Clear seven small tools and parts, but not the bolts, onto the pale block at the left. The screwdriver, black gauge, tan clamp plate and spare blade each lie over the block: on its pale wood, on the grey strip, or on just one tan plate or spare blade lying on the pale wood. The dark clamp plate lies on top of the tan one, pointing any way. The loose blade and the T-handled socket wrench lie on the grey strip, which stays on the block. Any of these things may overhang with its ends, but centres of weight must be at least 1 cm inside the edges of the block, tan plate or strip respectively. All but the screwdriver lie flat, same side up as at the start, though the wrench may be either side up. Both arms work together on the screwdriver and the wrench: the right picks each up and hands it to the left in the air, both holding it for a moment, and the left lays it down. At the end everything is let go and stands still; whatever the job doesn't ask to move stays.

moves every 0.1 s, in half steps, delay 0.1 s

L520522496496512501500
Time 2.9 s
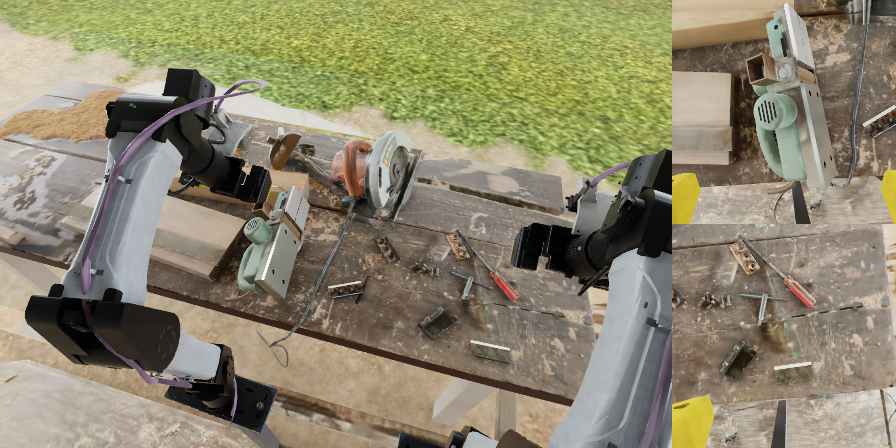C551 R584615324514589543595500469094 L452620369516590541595497470095

L539546491493522504500
L547552489491528504500
L551552489493532506490
L552548492497534505490
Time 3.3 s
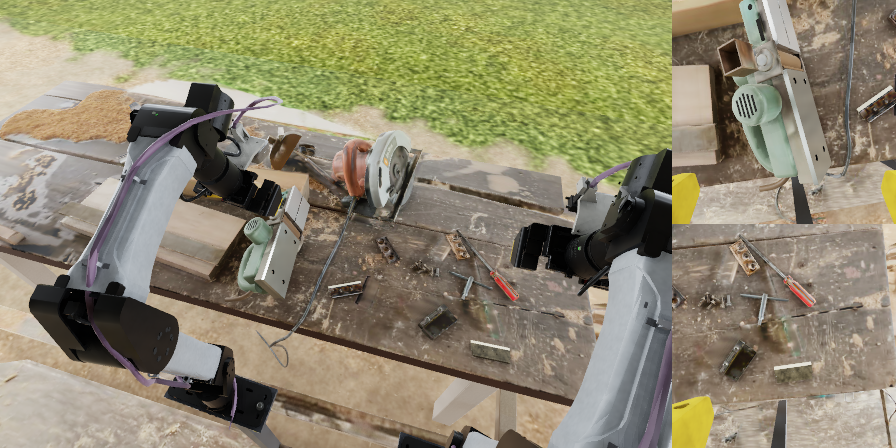C551 R584615324514589543595500469094 L457628367518593533592496461093

L554550492497532505494
L556552493495534505488
L556554495497536505488
L552556496495534505493
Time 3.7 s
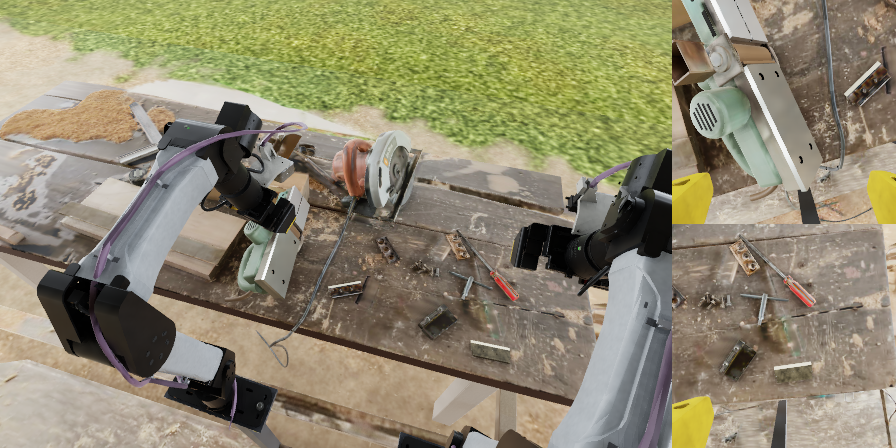C551 R584615324514589543595500469094 L466637365520595525584496446077

L554562496494534508488
L558562495494536508488
L556560495495534507494
L554562494496534509491
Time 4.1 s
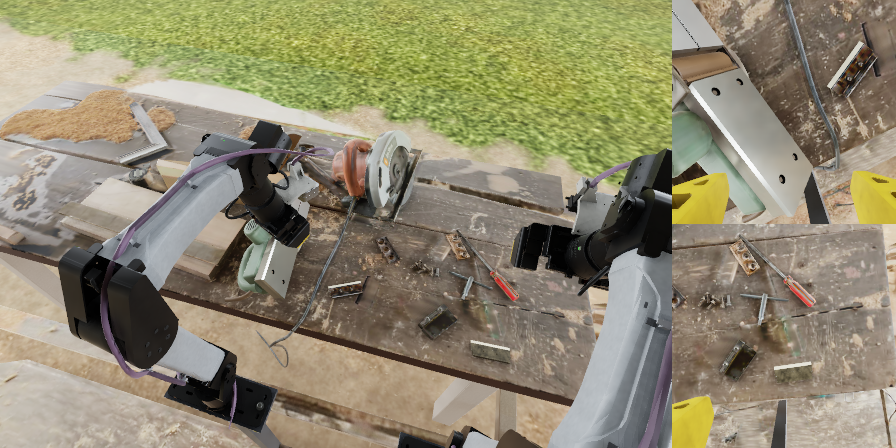C551 R584615324514589543595500469094 L476648363520597515571496430063

L554564494496534509491
L552560494496534509494
L552564494496534511500
L554566492496536511500
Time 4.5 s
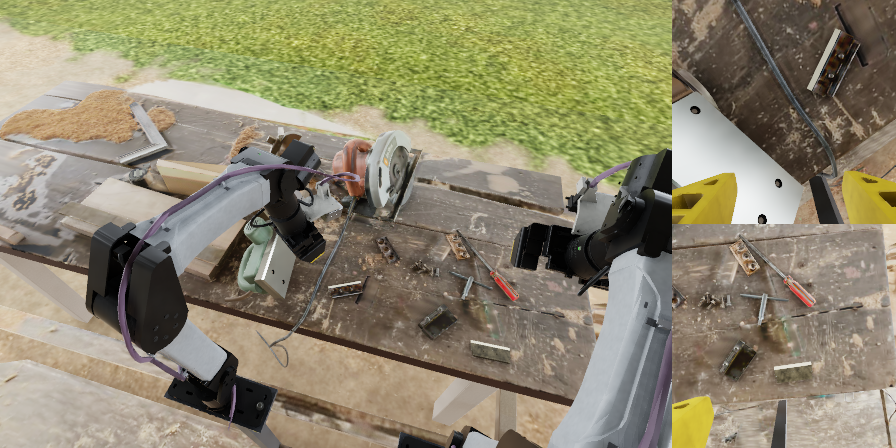C551 R584615324514589543595500469094 L485658361518598508558496419054

L550562493496534511500
L551564490496534511500
L547562491499534513500
L545560490499532513500
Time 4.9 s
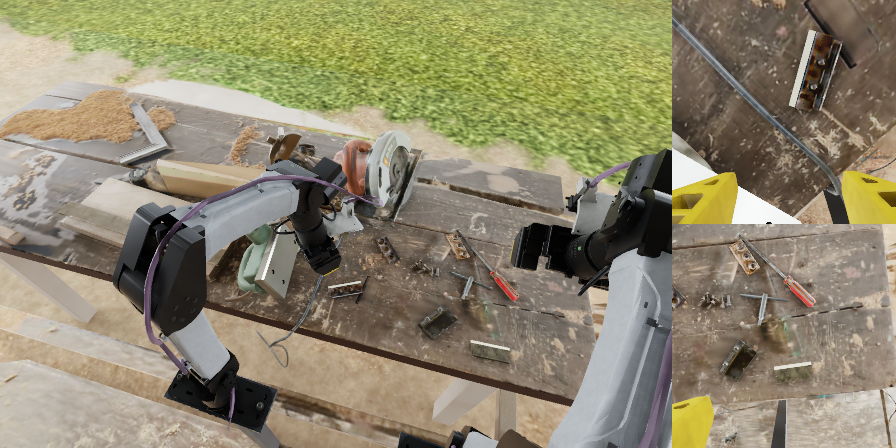C551 R584615324514589543595500469094 L493666360514599504545497411054

L531544493498524509500
L523538495498520509500
L520532496499518506500
L521530493499518506500
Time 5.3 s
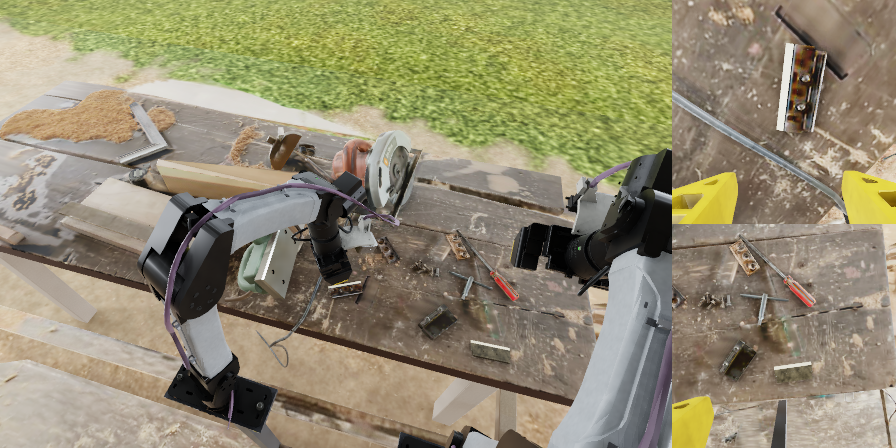C551 R584615324514589543595500469094 L499674358509600501533498406054

L521528493499516506500
L515524495497512507500
L513520495497512507500
L512516497499510506500
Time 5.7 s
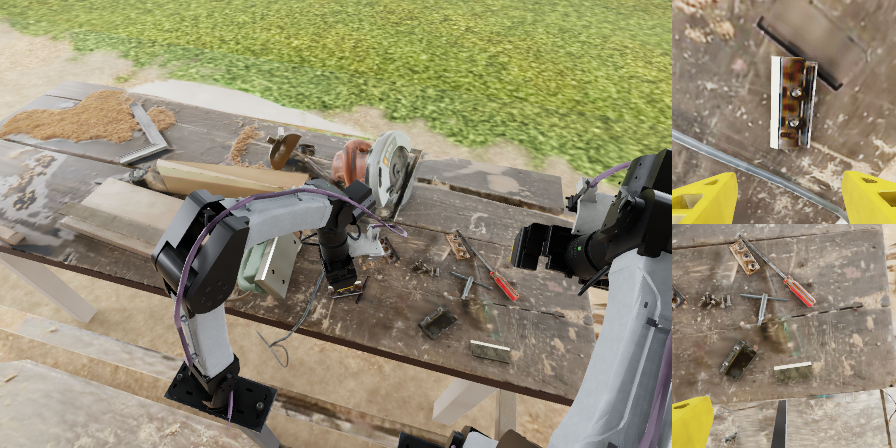C551 R584615324514589543595500469094 L501678357507600500527498404054

L514512497499510504500
L516512498501510504500
L515508501500508502500
L511504502500506502500
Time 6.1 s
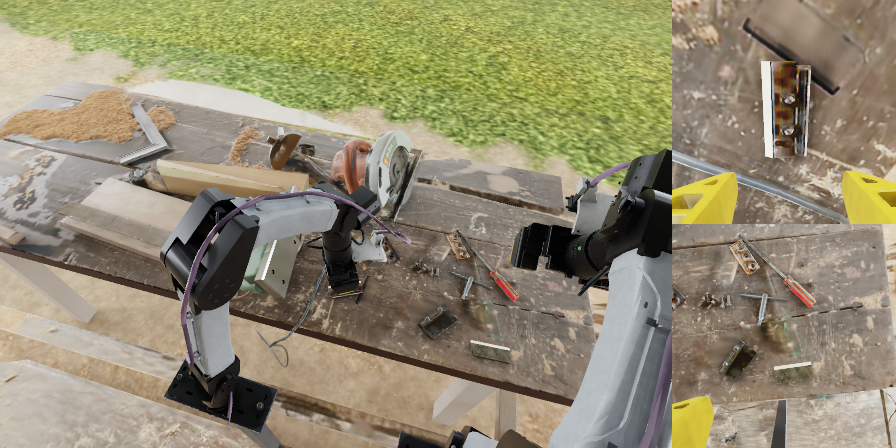C551 R584615324514589543595500469094 L503681357505600499523498403054

L507498503
L507498503
L507498503
L504498501
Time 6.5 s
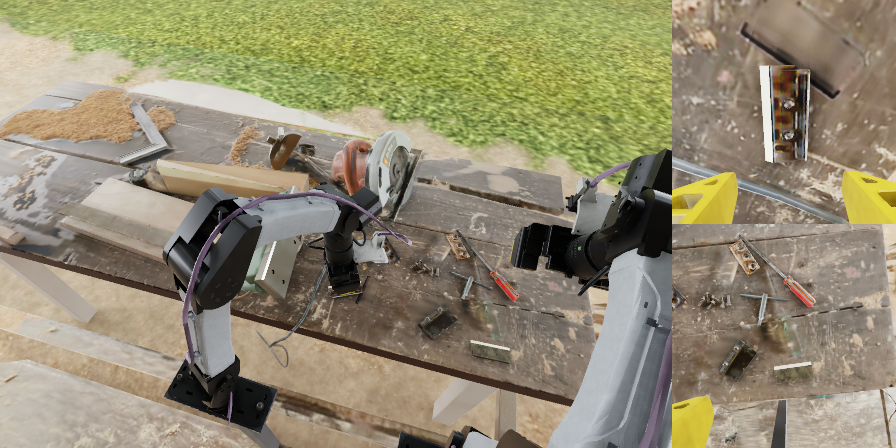C551 R584615324514589543595500469094 L503681357505600500522499403054

hold
hold
hold
hold
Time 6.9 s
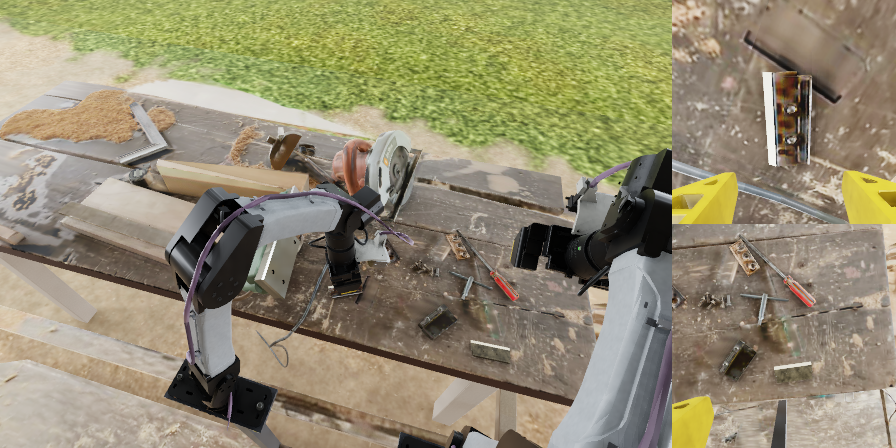C551 R584615324514589543595500469094 L504681357505600500521499402054

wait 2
L502526498
L505548497502502500500
L505562497
L501554496
L502544502
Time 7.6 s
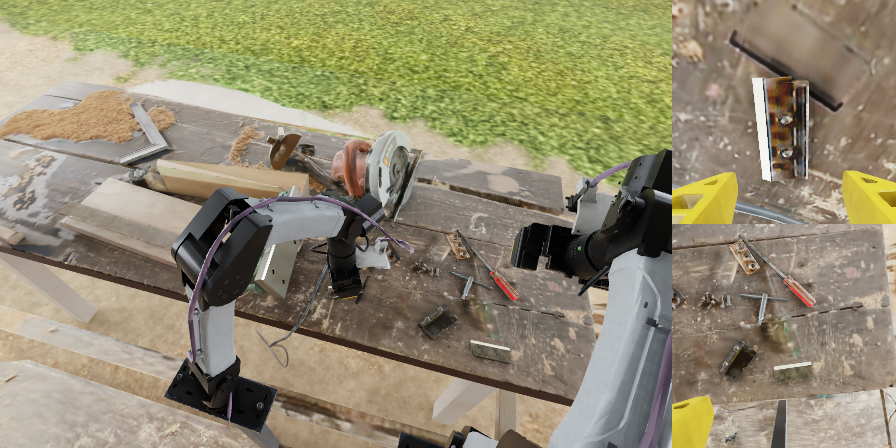C551 R584615324514589543595500469094 L504688356503600499520498402054

L505536505505498495500
L502536502
L500536498
L500532498
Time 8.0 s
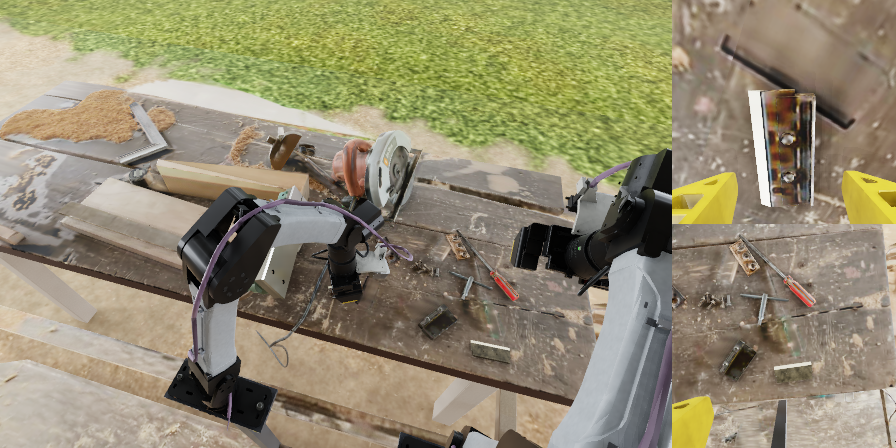C551 R584615324514589543595500469094 L505691357505600500520499402054

L498528500
L496528501
L496528499
L494528499
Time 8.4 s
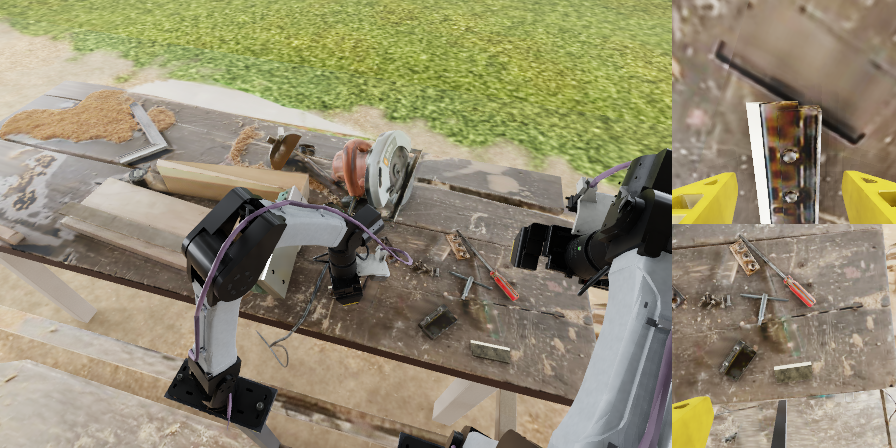C551 R584615324514589543595500469094 L506694357506600501520500402054

L493522497
L493516497
L491512498
L491512496
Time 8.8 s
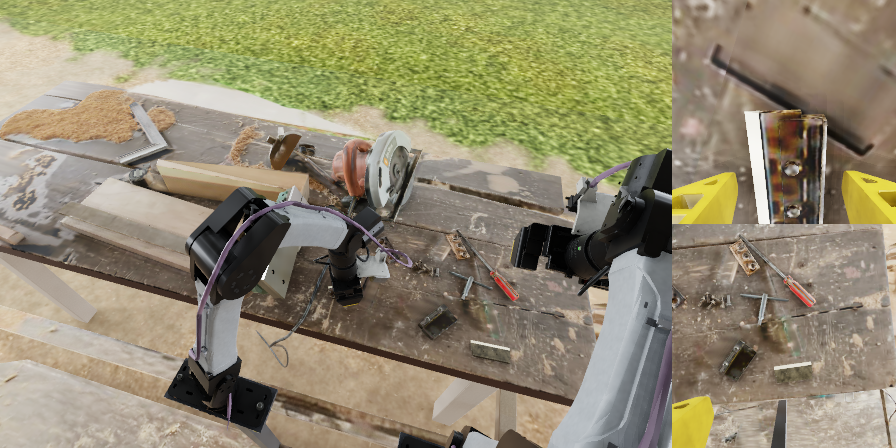C551 R584615324514589543595500469094 L506696358506600501520500402054

L491512496
L491508496
L493506497
L495506497
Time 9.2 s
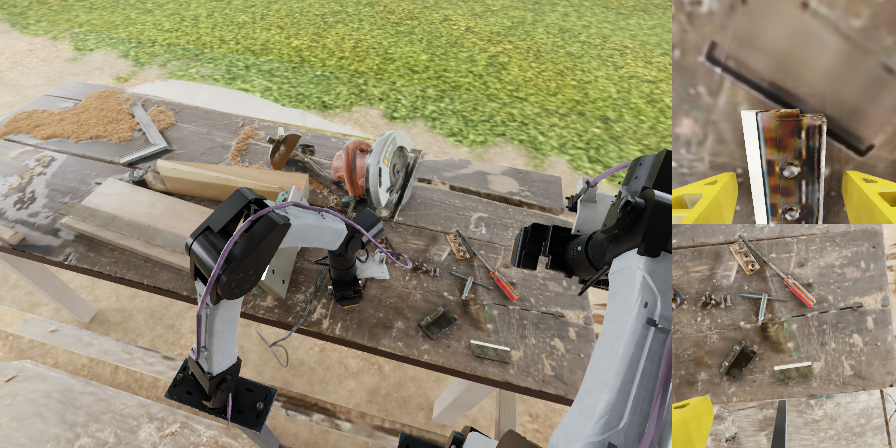C551 R584615324514589543595500469094 L506696357506600501520500402054

L495506497
L495506497
L495506497
L495506497
L495506497
L495506497
L495506495
L495506495
L495506495498500500460
L495506497498500502460
L496506499500500502465
L496506499500500502467
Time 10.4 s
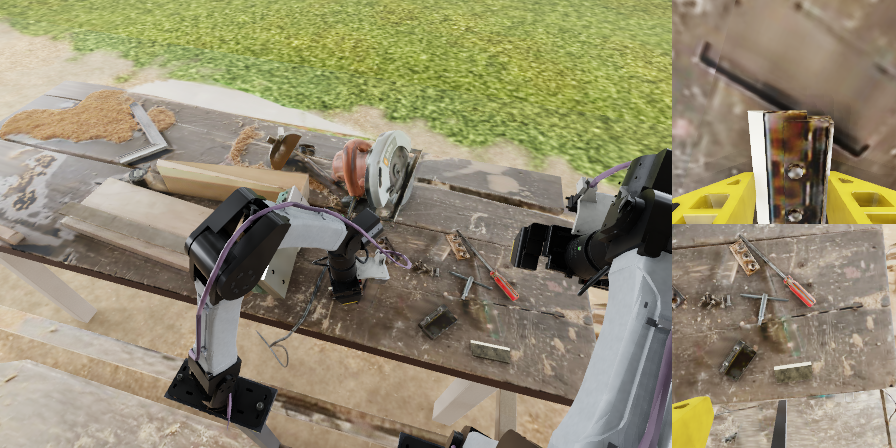C551 R584615324514589543595500469094 L506697357507600501520499402034

L496506499498500502467
L496504499498500502467
L496504499
L496504499
L498504498
L496504499
L496504499
L498504498
L498504498
L496504499
L496504499
L496504499
L496504499
L496504499
L498504498
L496482499
L495458497
L484426493500484502490
L475392489500468500490
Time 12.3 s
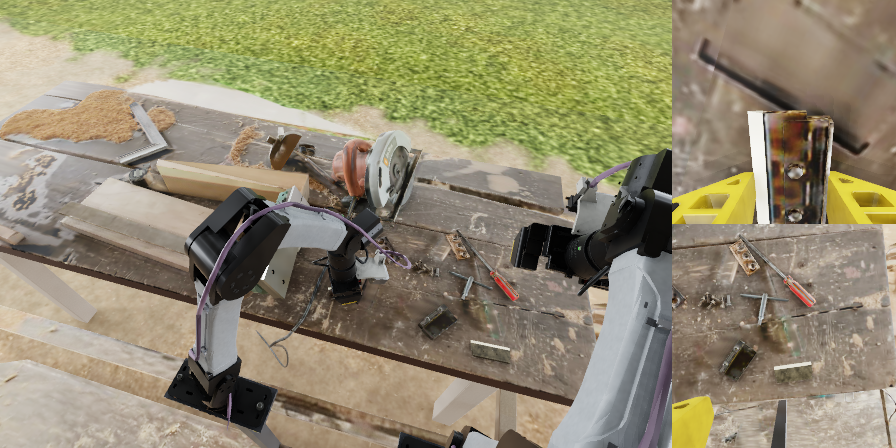C551 R584615324514589543595500469094 L505696356505600500520499402034

L463368484503454497490
L455360482505446495490
L439370473503442495490
L427382465500440498490
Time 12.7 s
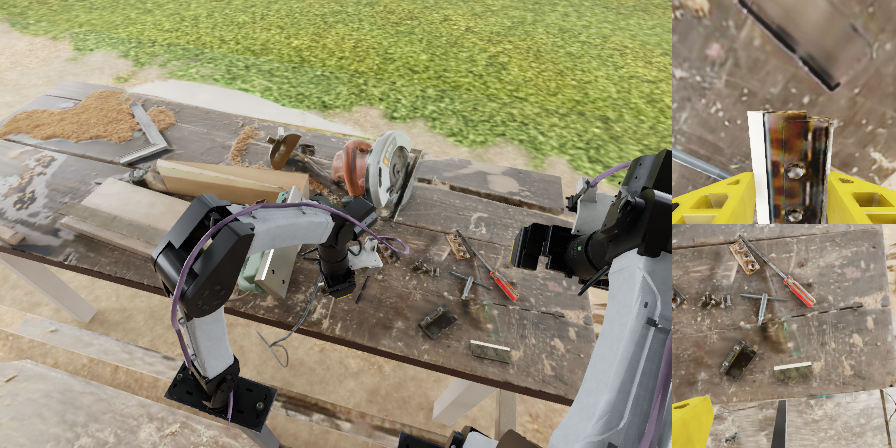C551 R584615324514589543595500469094 L499681353505600503538500407034

L414396464498440498490
L406406464498440500490
L401422471496442501490
L400436475496448501490
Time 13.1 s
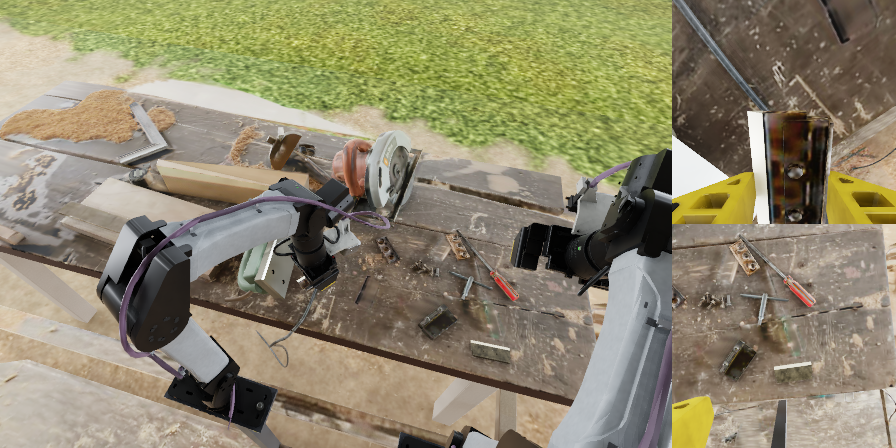C551 R584615324514589543595500469094 L485665349506600505565500424034

L416452480496458501490
L417460486496460501490
L416462492498460500490
L423466497500464500490
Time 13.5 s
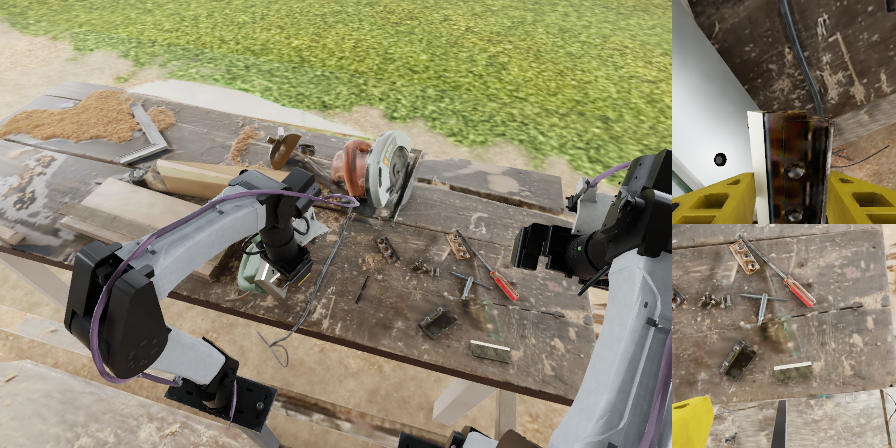C551 R584615324514589543595500469094 L473661349504600505579499439034

L422468499500466500490
L418472502500466498490
L425474505502468498490
L426476509503468497490
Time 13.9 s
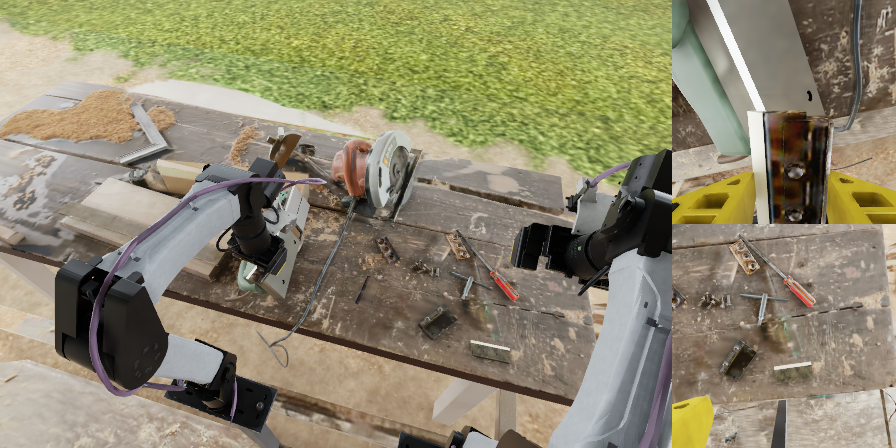C551 R584615324514589543595500469094 L457659351502600504592500461034

L427478512503470497490
L431478513503472497490
L430480518504472499490
L432482524504472499490
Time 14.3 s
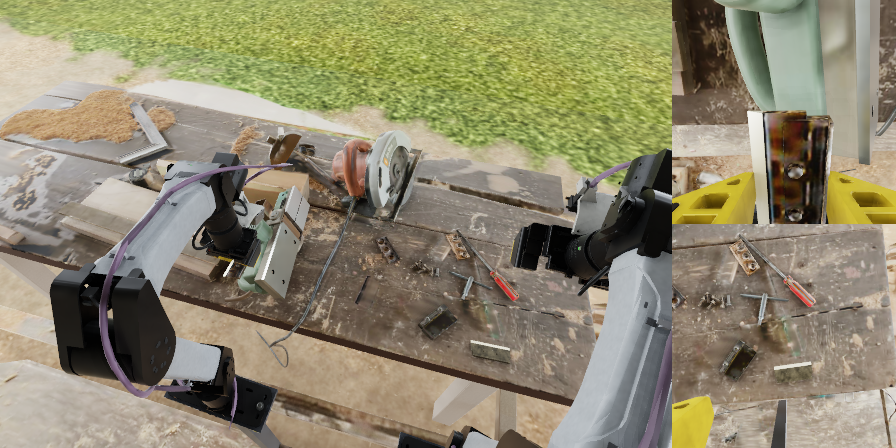C551 R584615324514589543595500469094 L445659353501600505598500478034

L436480527506474499490
L434478533508472498490
L431478540510470498490
L436478541510472498490
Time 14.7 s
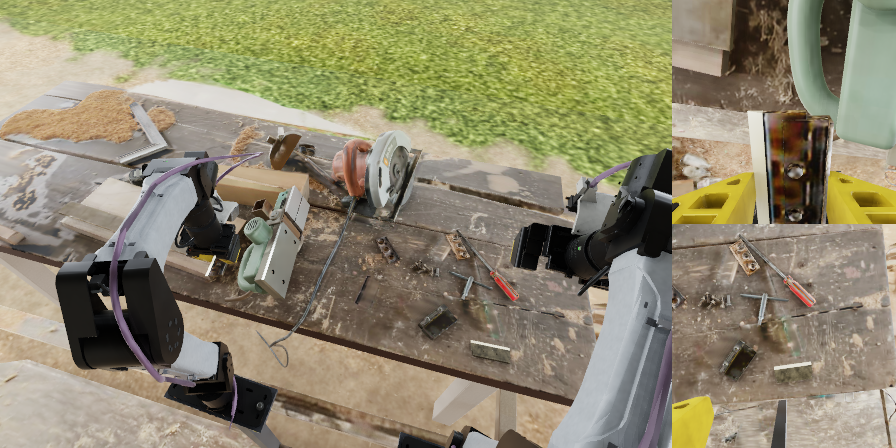C551 R584615324514589543595500469094 L433660355500600502600500497034

L434482546510470500490
L431482548512468499490
L434480546513470501490
L431482548513466501490
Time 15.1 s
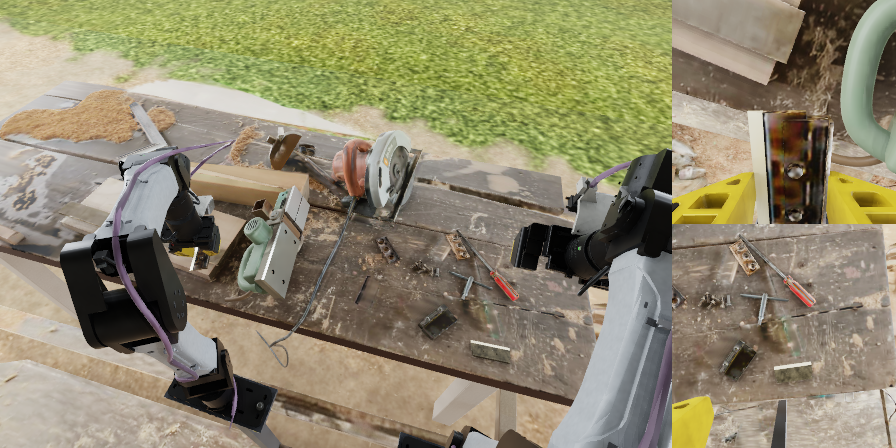C551 R584615324514589543595500469094 L423662359500600501599499511034

L429484551513464501490
L433484548511466502490
L429486551511464502490
L428486553511462504490
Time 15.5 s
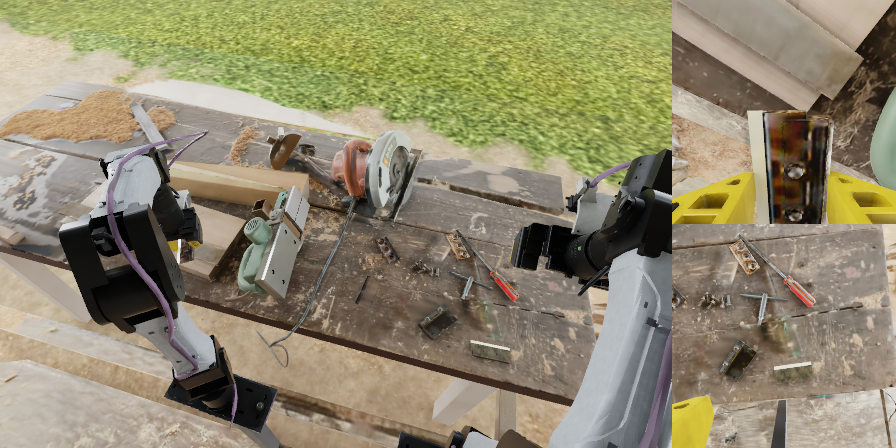C551 R584615324514589543595500469094 L412664365500600502595499530034

L431484550511464504490
L428488551511462504490
L426490552509460504490
L429488549509462504490
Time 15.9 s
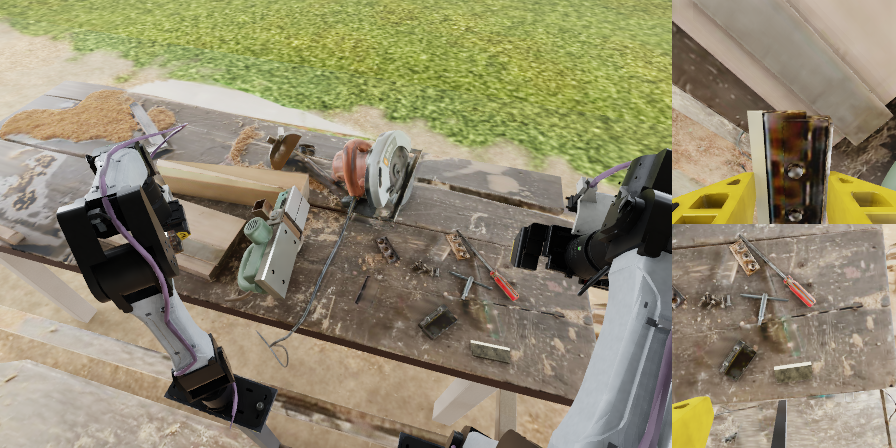C551 R584615324514589543595500469094 L403666371500600502589499545034

L425490550509460504490
L425492550509460504490
L430490545507462505490
L428496545505460505490
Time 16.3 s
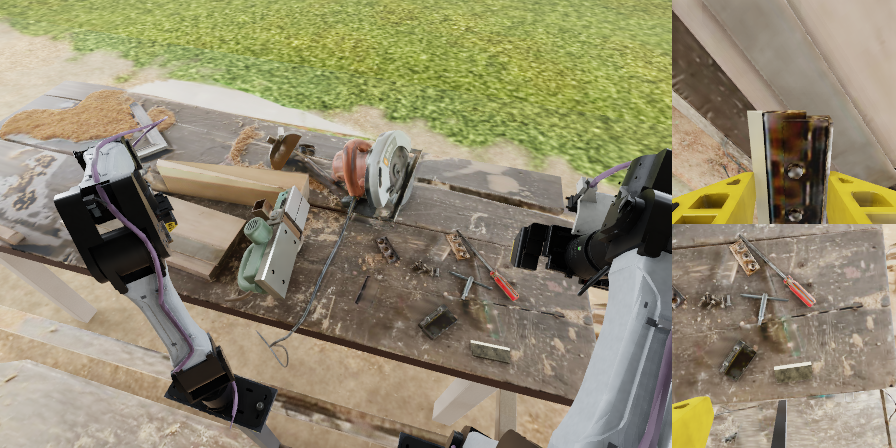C551 R584615324514589543595500469094 L391670379499600503578499563034

L426498545505458505490
L432494542505462505490
L430500536505460503490
L430504534503458503490
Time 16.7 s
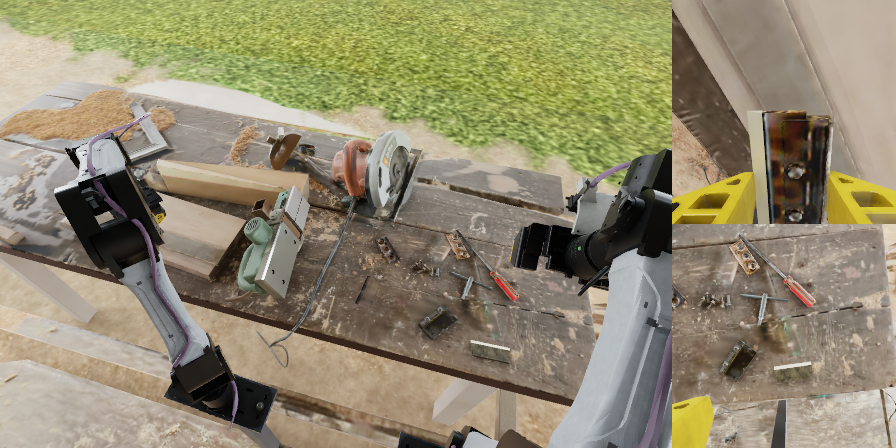C551 R584615324514589543595500469094 L382673386497600505567499574034

L436504533502460502490
L437512531502458502490
L444514525500460502490
L449512520500462502490
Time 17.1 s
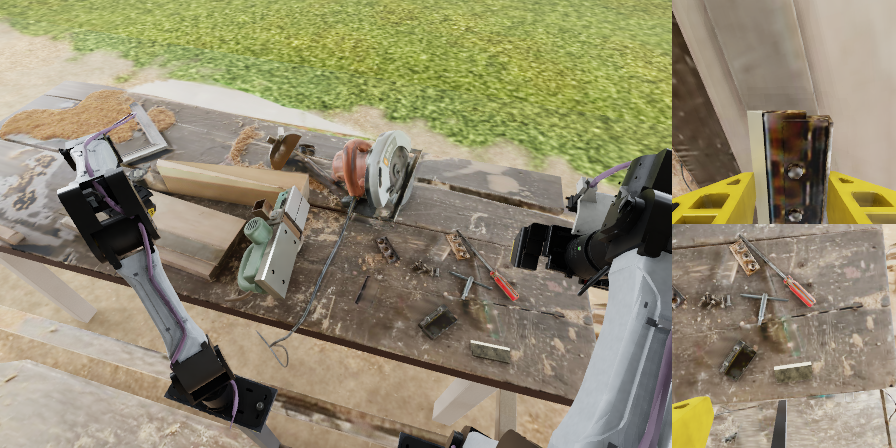C551 R584615324514589543595500469094 L372678392496600505552498585034

L462502513500472502490
L471502507500478502490
L476500503500482502490
L477500505500484502490
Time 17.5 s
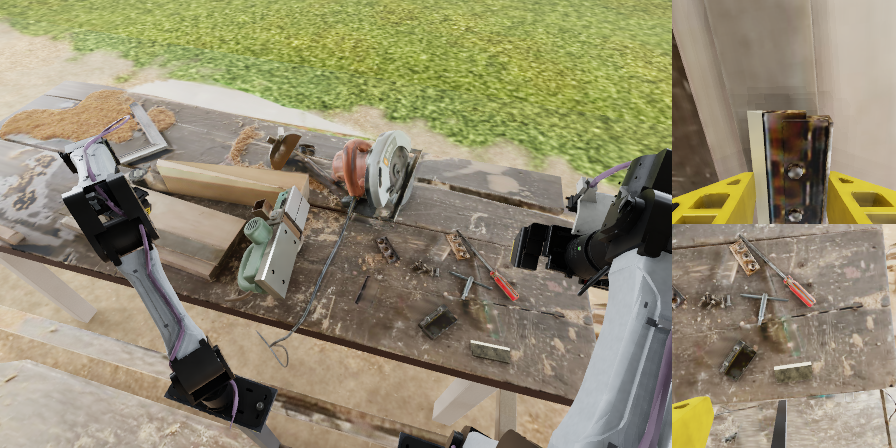C551 R584615324514589543595500469094 L367683395495600504541499591034

L476500503500486502490
L478496501501488504490
L483494498501490504490
L484494500501494504490
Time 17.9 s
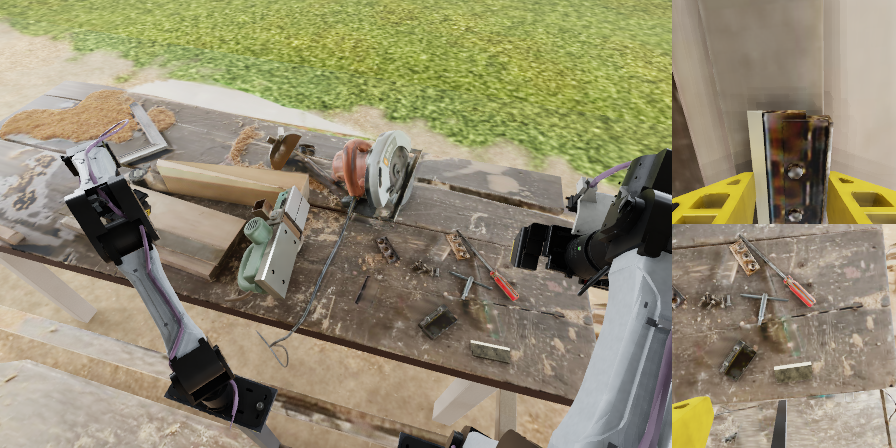C551 R584615324514589543595500469094 L365686395495600503536499593034

L484498502503494503490
L486504501
L485500499
L487500499
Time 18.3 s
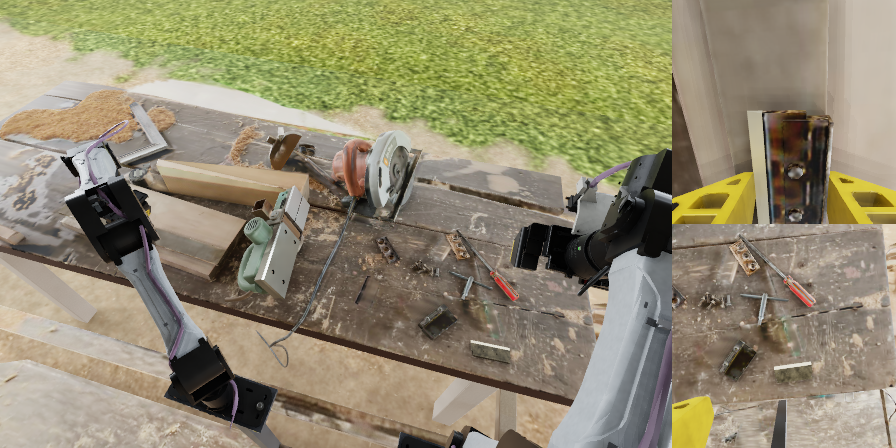C551 R584615324514589543595500469094 L365687396495600503536499593035

L489500496
L487500497
L489500496
L489500496
L489500496
L491500496
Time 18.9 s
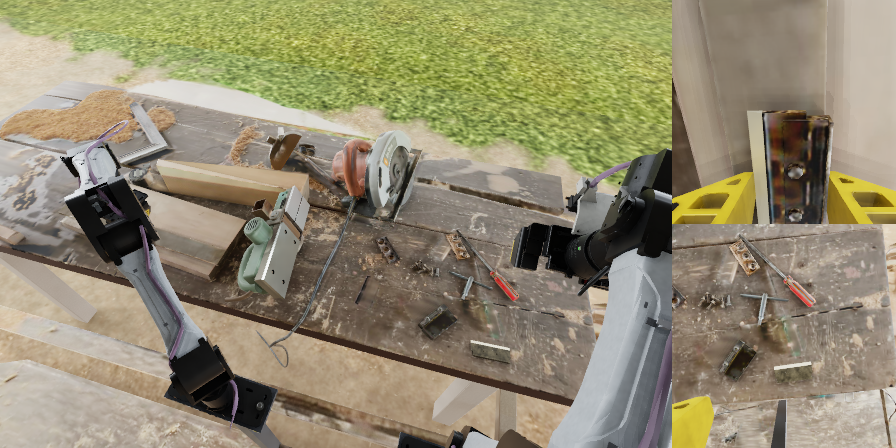C551 R584615324514589543595500469094 L365687396495600504535498594035

L491500496
L493500497
L493500497
L495500497
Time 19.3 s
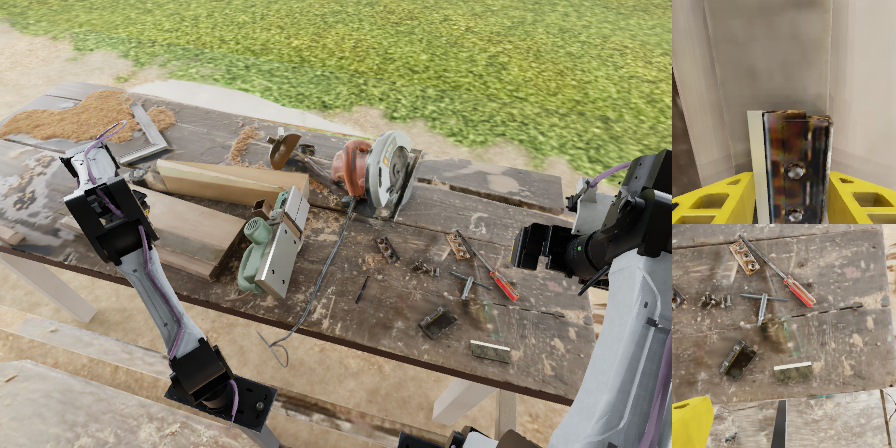C551 R584615324514589543595500469094 L364687396495600504534498594035

L495500497
L495500497
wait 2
L506500501
L509500502
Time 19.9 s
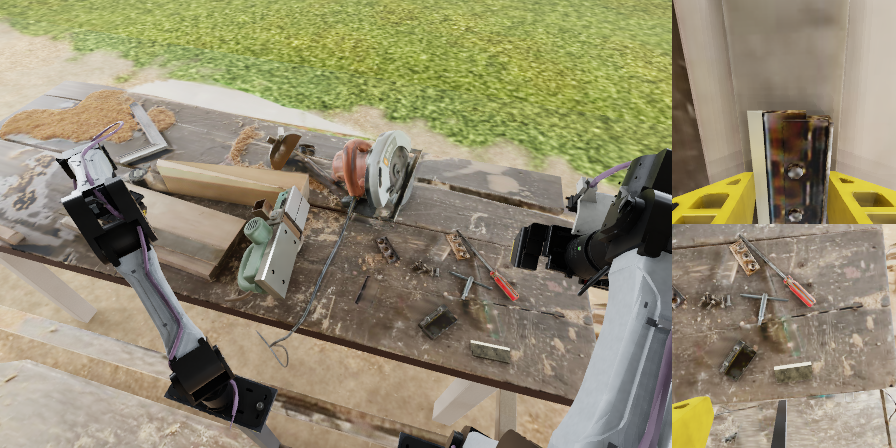C551 R584615324514589543595500469094 L363687395494600504533498594035

L507500503
L507500503498504498515
L507500503498504498515
L507498503498502500513
L508500506
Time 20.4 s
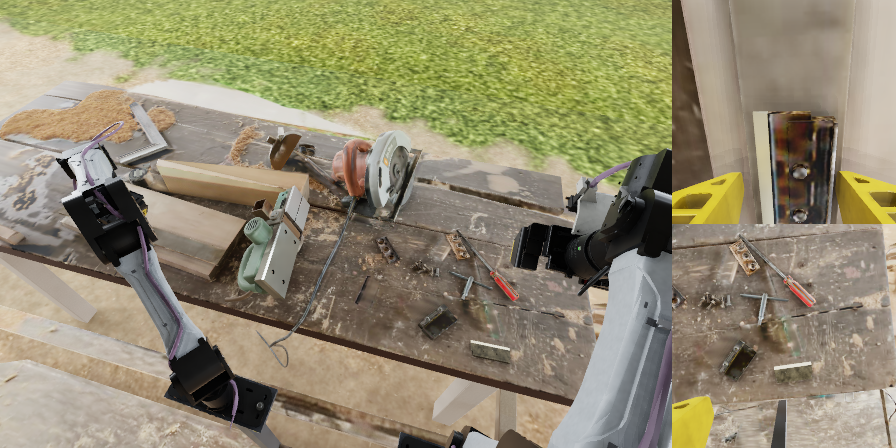C551 R584615324514589543595500469094 L362687394493600503533500594048

L505500505
L505500503
L503500503
L503500503
L503500503
L503500503
L503500503
L503500503
L503500503
L503500503
L503500503
L503500503
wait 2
R522510481500506500500 L504474501
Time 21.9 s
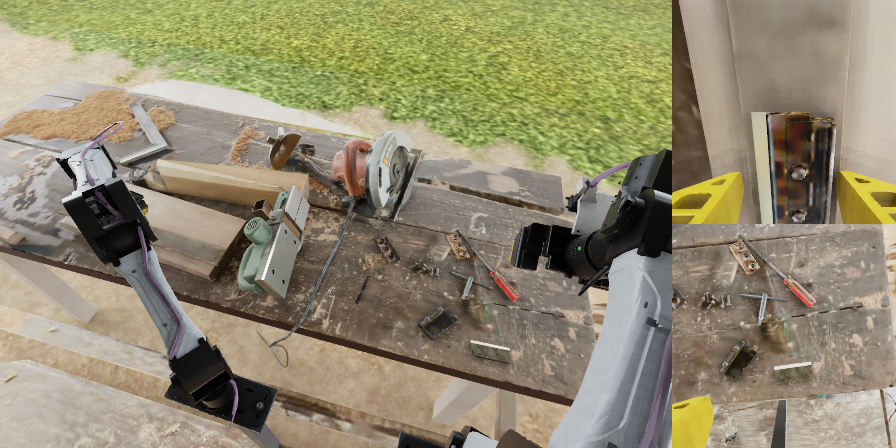C551 R584615324514589543595500469094 L362687395493600503533500594048

R543518462500510500500 L504450499
R551524454500512502500 L503434497
R551520454504510499500 L515424486500508500500
R550518456508506498500 L529426475498514498500
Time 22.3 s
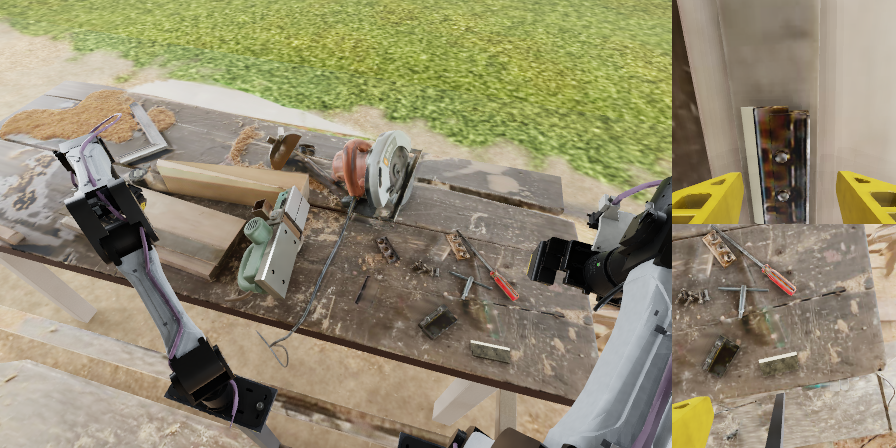C551 R592619317517591539592500460094 L362680397492600506534497594048

R555520455508506498500 L542424466495522497500
R540514470508502498500 L535418472498520500500
R541514472508500498500 L544406469503522505506
R544516468508502498500 L555410463506524507506
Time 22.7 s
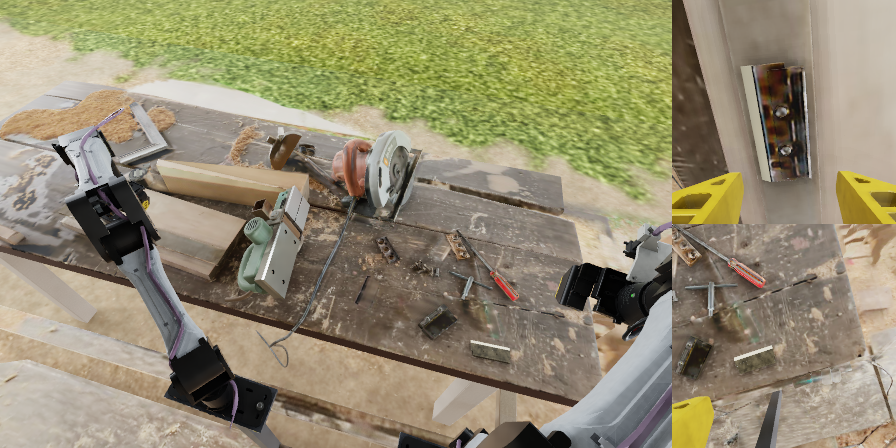C551 R601623309519590538589500454094 L368676394496600502542500591050

R556520457508506498500 L570414455506528507500
R542516470506502499500 L548422475510524508500
R540516477506500499500 L545430480512524509508
R544522476506502501500 L550442476512526509508
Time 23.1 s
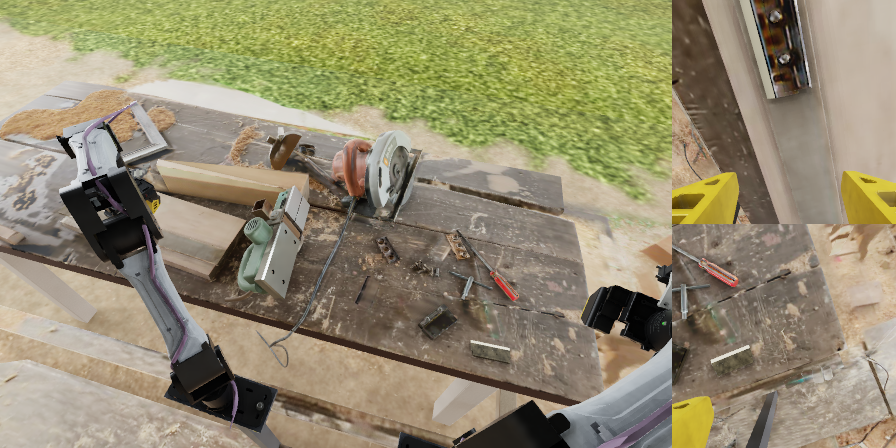C551 R608625301523590537585500448094 L378669389498600501552501585055

R552528466506506501500 L567448462508528506505
R541522474504504501500 L552444474510524508500
R523512493506498501500 L550442476512524508508
R508504506506494501500 L553450472512524508508
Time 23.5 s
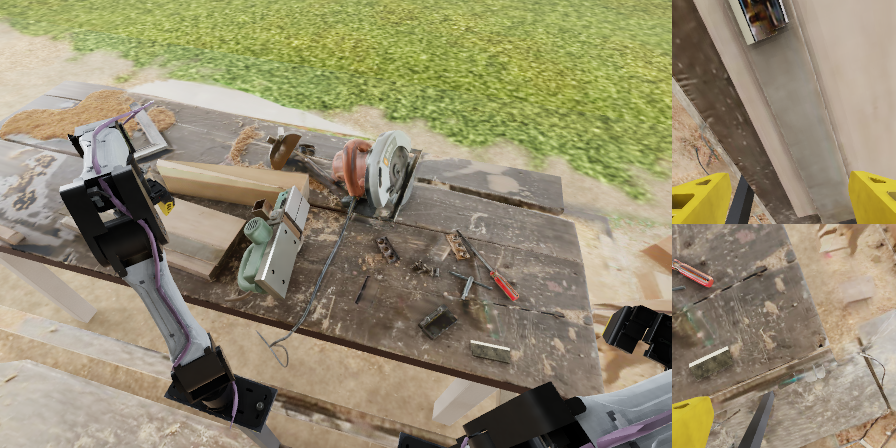C551 R615629295524590536582501443094 L388666384498600501563500578063

R500502510506494501500 L569456460510528506500
R500502508504496501500 L556456469510522506500
R499502506 L555454471512524508500
R499504506 L556458469512524508500
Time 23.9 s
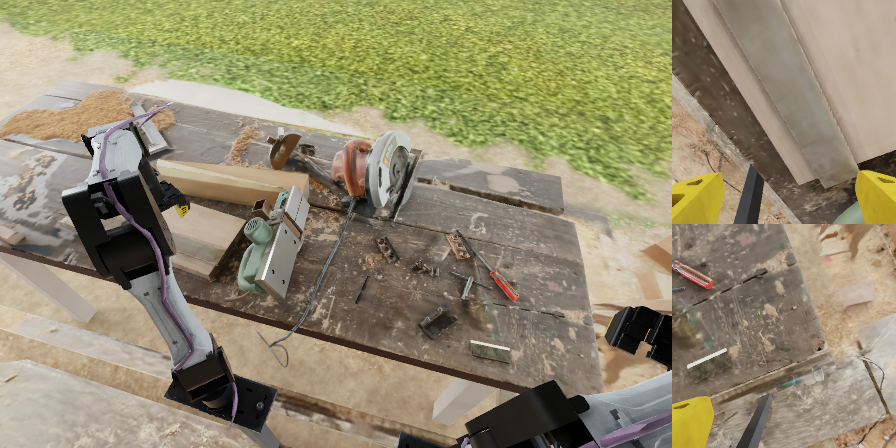C551 R616629295524589538583501445094 L400662380498600503573499569068

R499504506 L571464459508528506500
R499504504 L555464469509522504500
L554464467509522504500
L559468460507522505500
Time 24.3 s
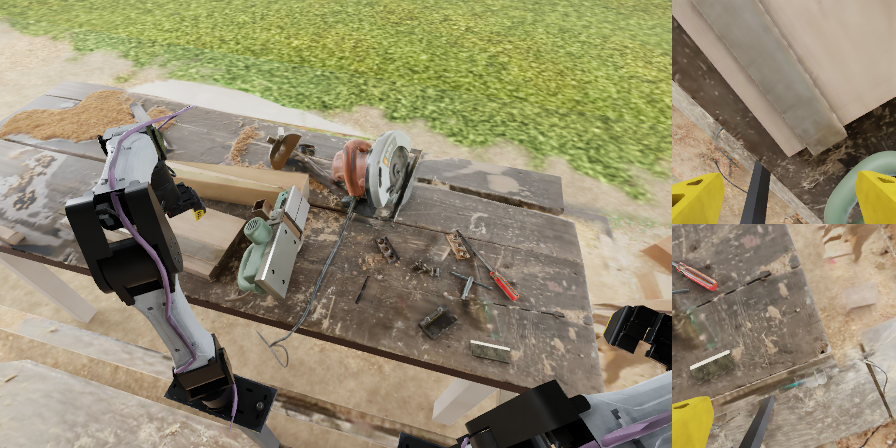C551 R616629296524589539584502445094 L409660376498600505580499560068

L571470451505526505500
L558468464507522505500
L555470463507520505500
L558474458505520503500
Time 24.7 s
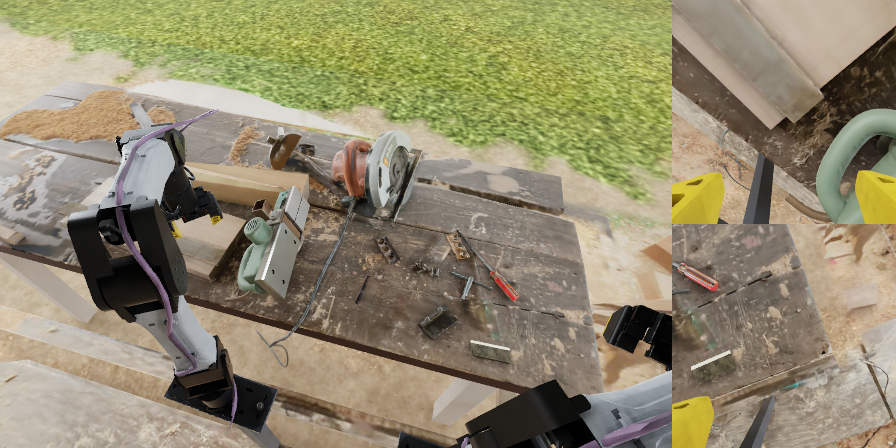C551 R616629296523589539584502446094 L420657372498600507587498549068

L571478449505524503500
L556476459505520503500
L554476457505518503500
L558480458505518503500
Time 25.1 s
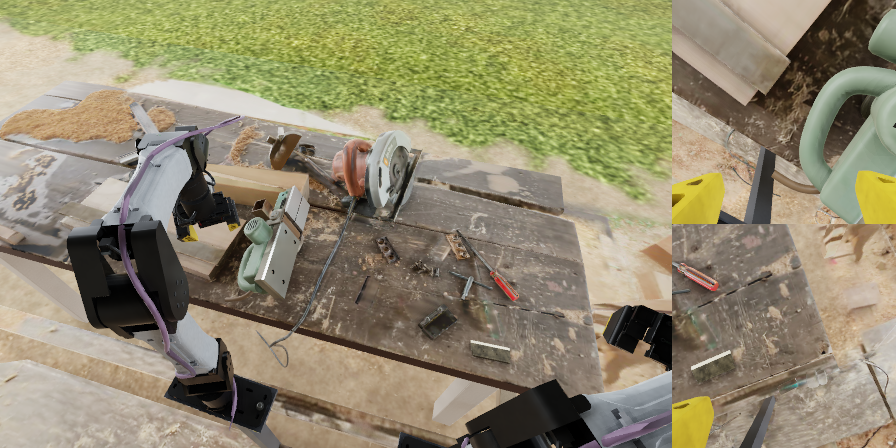C551 R616629296523589539584502446094 L431655367499600508593498537068

L571482451505522503500
L552482459505516503500
L548482460505514503500
L552486459505514503500
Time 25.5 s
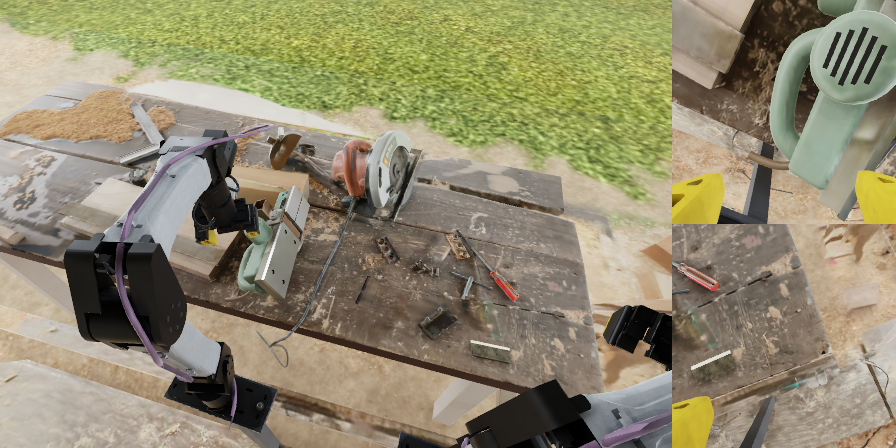C551 R616629296523589539584502446094 L444654363501600508597497523068

L566490454505520503500
L548488460505514503500
L543492466505512503500
L548500469505512503500
